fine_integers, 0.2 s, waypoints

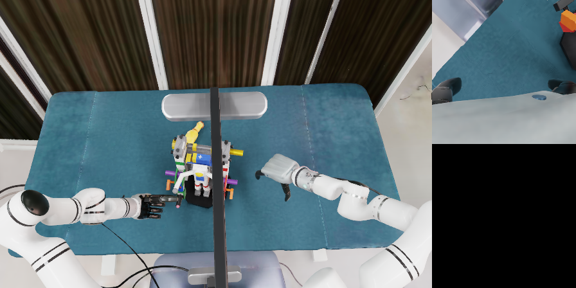R 376 -203 187, -28 16 -95, 72 68 -10, 104, tips -15 69 143, -23 160 147, -24 69 86, -40 74 74, -55 78 62. L 369 119 163, 18 -98 -13, 39 19 -90, 99, tips -10 68 142, 0 157 149, 10 72 83, 28 75 80, 45 79 71. Camera -43 0 1238, 49 -2 -87, -6 -100 -1
37561,-20252,18655,-11323,-25765,-521,10379,-1491,6873,14320,-2297,15984,14728,-2385,6877,8593,-3953,7443,7354,-5537,7760,6210,36916,11890,16293,2650,20814,-17645,9923,-994,6779,14215,41,15676,14933,1020,7242,8330,2838,7526,7985,4501,7933,7069

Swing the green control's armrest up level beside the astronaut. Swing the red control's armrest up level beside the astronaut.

37169,-19621,17543,-11558,-24686,-1326,10591,-1489,6952,14291,-2299,15970,14732,-2385,6878,8592,-3953,7443,7353,-5537,7761,6209,39124,14085,14337,2525,20046,-18708,10598,-994,6795,14209,44,15652,14939,1019,7242,8328,2838,7526,7984,4501,7933,7068
